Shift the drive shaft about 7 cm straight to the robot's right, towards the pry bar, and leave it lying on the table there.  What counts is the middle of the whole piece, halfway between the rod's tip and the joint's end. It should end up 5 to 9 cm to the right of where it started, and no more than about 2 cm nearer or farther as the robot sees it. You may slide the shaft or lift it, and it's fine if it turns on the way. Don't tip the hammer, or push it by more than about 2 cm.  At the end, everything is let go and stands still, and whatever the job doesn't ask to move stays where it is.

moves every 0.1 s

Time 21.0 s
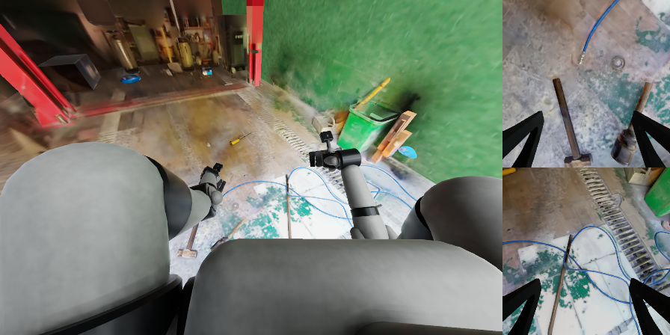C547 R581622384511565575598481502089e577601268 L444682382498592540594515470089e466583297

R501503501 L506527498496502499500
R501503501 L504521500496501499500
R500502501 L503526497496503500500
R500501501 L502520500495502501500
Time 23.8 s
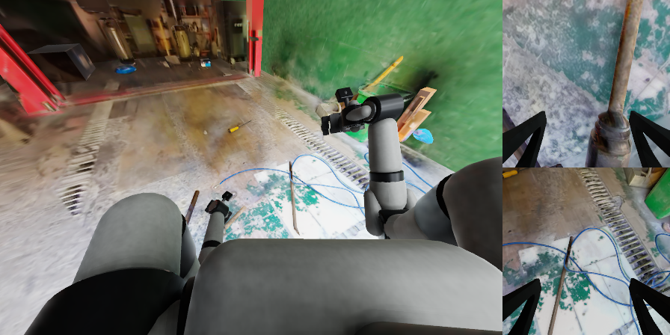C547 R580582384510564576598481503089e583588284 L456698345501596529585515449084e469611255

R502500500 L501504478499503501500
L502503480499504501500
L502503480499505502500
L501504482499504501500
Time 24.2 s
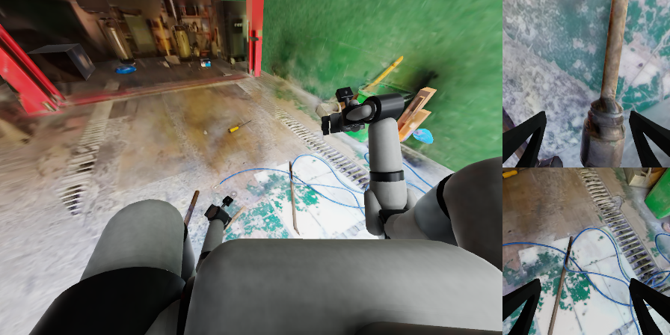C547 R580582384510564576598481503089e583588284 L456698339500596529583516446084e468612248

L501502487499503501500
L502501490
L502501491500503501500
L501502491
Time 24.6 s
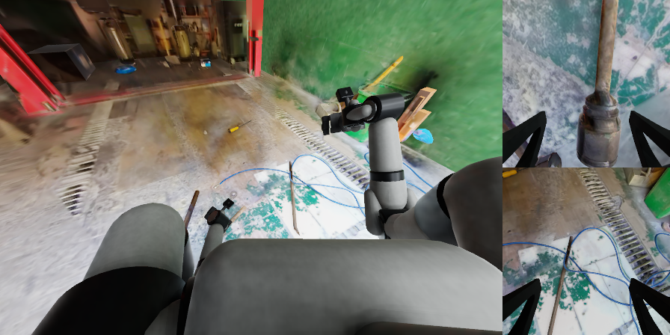C547 R581582384510564576598481503089e583588284 L457698335500596529581517444084e467612244

L501503489
L502501492499502500500
L501500496
L499501498
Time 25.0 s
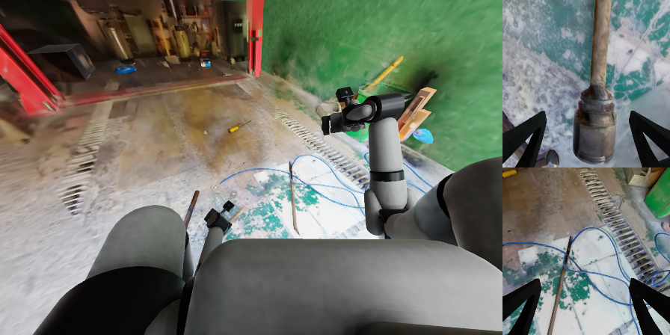C547 R581582384510564576598481503089e583588284 L457698333501596528580516443084e467612242

hold
hold
L499516497500501501500
L499530494
L498534492
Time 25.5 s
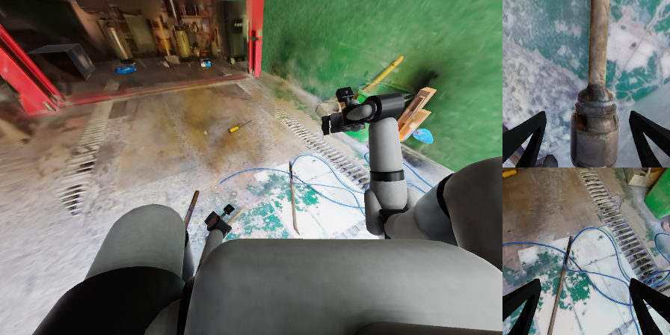C547 R581582384510564576598481503089e583588284 L456706330500596527579517441084e467612244

L501526498
L502519504
L501515507
L502514504
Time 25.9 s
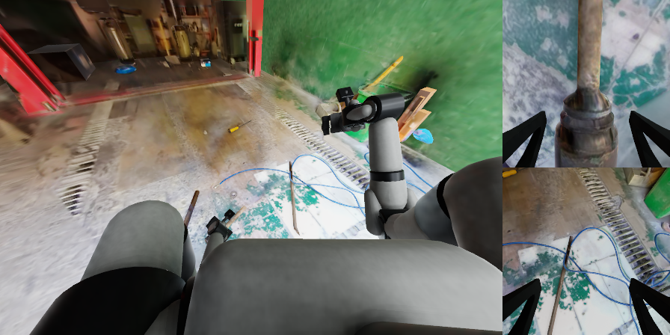C547 R581582384510564576598481503089e583588284 L457714329500596527579517441084e469612248

L501511503
L501508503
L501506504
L501507503
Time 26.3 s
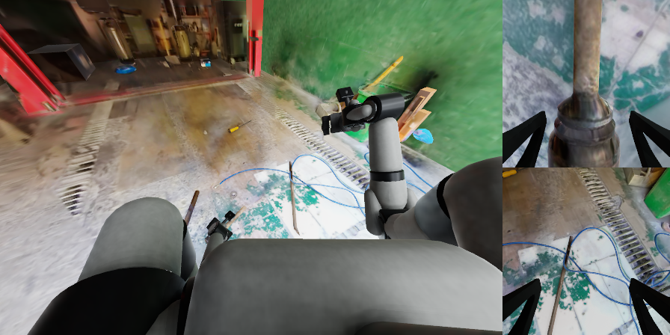C547 R581582384510564576598481503089e583588284 L457718329500596527579517441084e469612252

L501508503
L501508503
L502505503
L502502503501500499460
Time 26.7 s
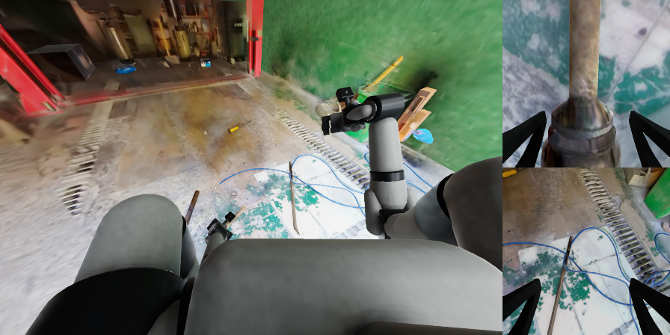C547 R581582384510564576598481503089e583588284 L457720329500596527579517440077e469611255

L501500503501500499460
L501501502501500500460
L502501500500500500460
L502502499500500499460
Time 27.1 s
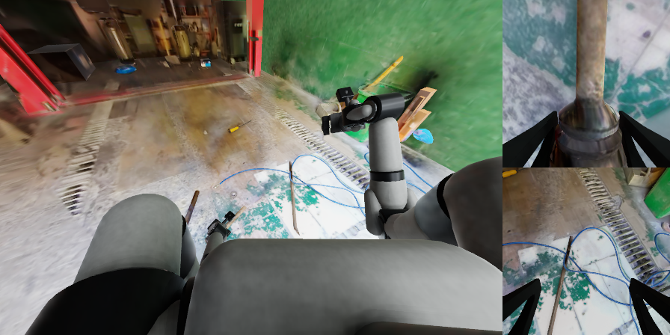C547 R581582384510564576598481503089e583588284 L456720330500596528579517441061e469611255

L502502500500500499460
L502501500
L502502499
L502501500
L502501500
L502501500
L502501501
L502501501
L502501501
L502501501
L502501500
L502502500
L502501500
L502502500
L503497507
L504492514
L513492516
L522493517
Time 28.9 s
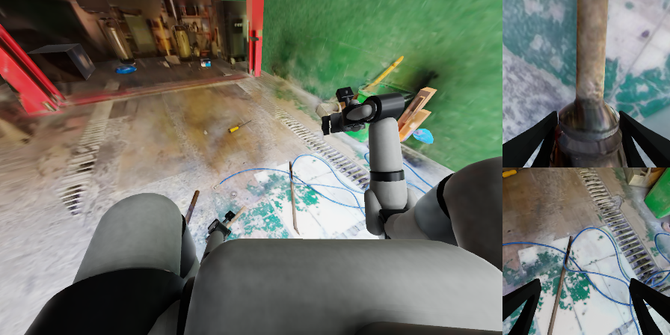C547 R581582384510564576598481503089e583588284 L457720330499597525579516441061e469611256

L530493518
L536493517503501498490
L539493516503501498490
L538493515503501498490
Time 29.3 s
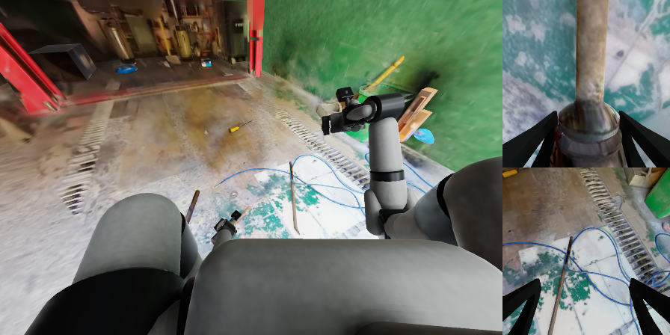C547 R581582384510564576598481503089e583588284 L466720330499597524579516441060e473611257

L535493514504500498490
L531493514504500499490
L528492514503501499490
L527492514503501498490
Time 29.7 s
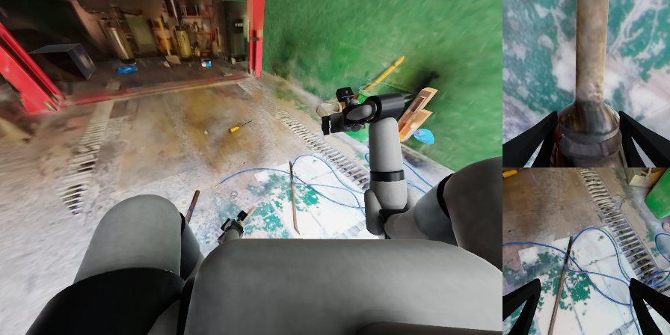C547 R581582384510564576598481503089e583588284 L474720330499597525579516441060e477611257

L521492514503501498490
L514492515503500499490
L510492515503500499525
L510492515503500499525
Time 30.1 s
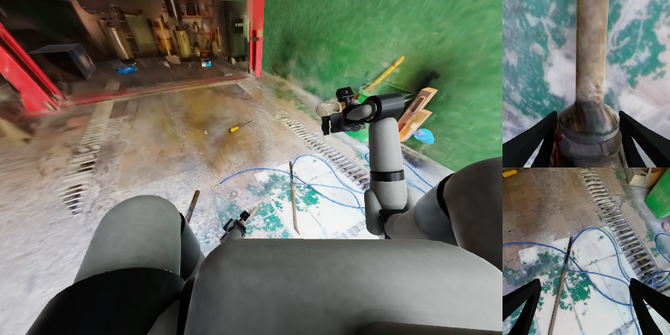C547 R581582384510564576598481503089e583588284 L476720330499597524579515441061e478611257

L504479511503500499523
L491469500502500500505
L484463490
L483466479
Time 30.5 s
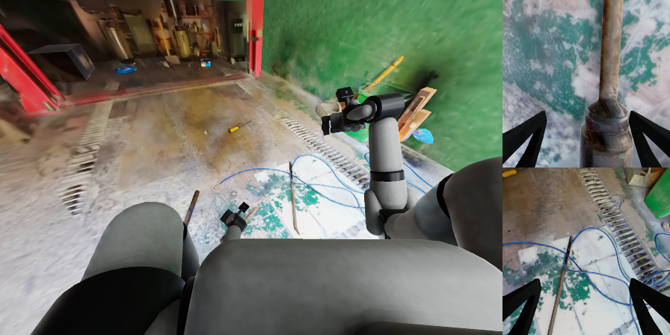C547 R581582384510564576598481503089e583588284 L476706336501595530579518442083e476612249

L492467484e479502473
L497467494e480500484
L498482498
L499495499
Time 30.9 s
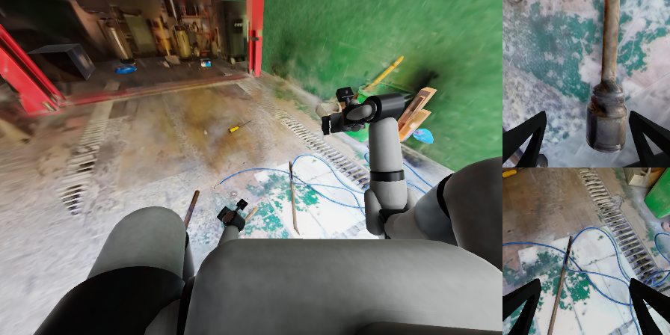C547 R581582384510564576598481503089e583588284 L473693333500595530579518441083e470612241

L500502497
L500503496
L501503496
L501503497
L501503497
L501503497
L501502497
L501502497
L500502497
L500502498
L500502498
L500502498
L500502498
L500502498
L500501498
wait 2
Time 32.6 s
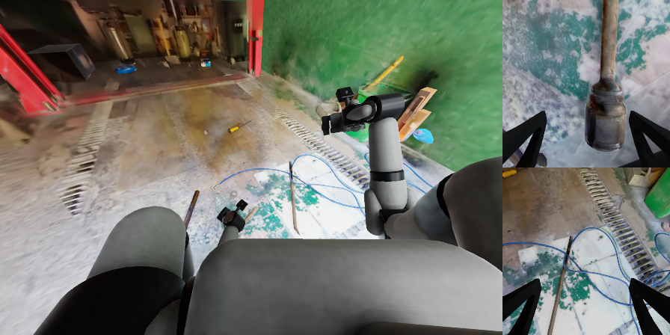C547 R581582384510564576598481503089e583588284 L473694332500596529579518441083e469612241

hold
hold
hold
hold
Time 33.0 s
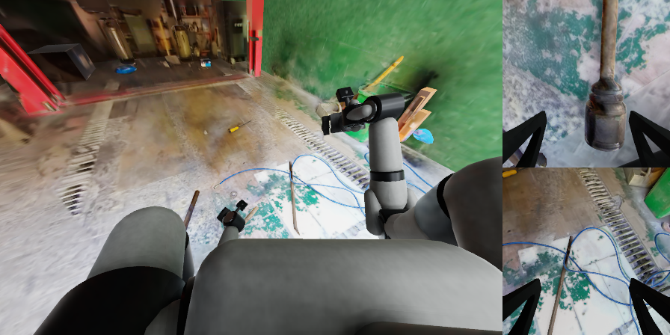C547 R581582384510564576598481503089e583588284 L473694332500596529579518441083e469612241

hold
hold
hold
hold
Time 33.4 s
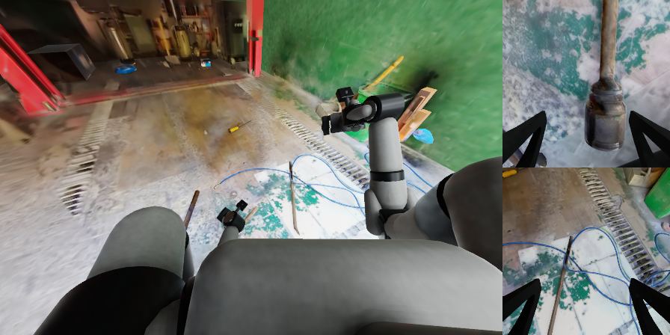C547 R581582384510564576598481503089e583588284 L473694332500596528579518441083e469612241

hold
hold
hold
hold
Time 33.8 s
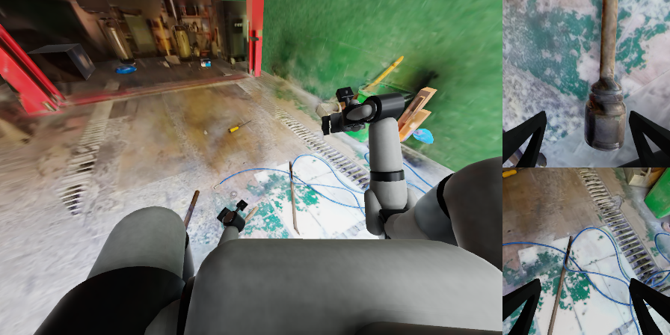C547 R581582384510564576598481503089e583588284 L473694332500596528579518441083e469612241

done
